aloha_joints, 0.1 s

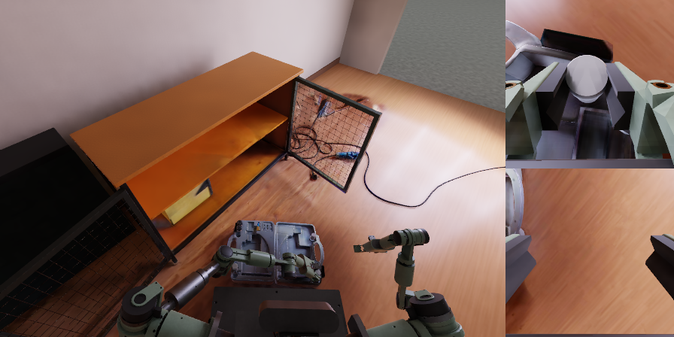R joints 116 -71 -65 -118 25 135 5, 406 -458 298, 26 -2 -97, 0 -100 2, 75. L joints 25 113 10 -47 -68 30 -10, 355 -245 109, 7 -56 -82, -99 -13 1, 27. Camera -97 78 1455, 67 3 -74, 3 -100 -1
[0.430, 1.967, 0.173, -0.827, -1.183, 0.518, -0.167, 0.36, 2.028, -1.247, -1.137, -2.058, 0.433, 2.351, 0.093, 1.00]

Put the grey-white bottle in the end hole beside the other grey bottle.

[0.405, 1.945, 0.160, -0.884, -1.158, 0.544, -0.205, 0.21, 2.028, -1.247, -1.137, -2.058, 0.433, 2.351, 0.093, 1.00]
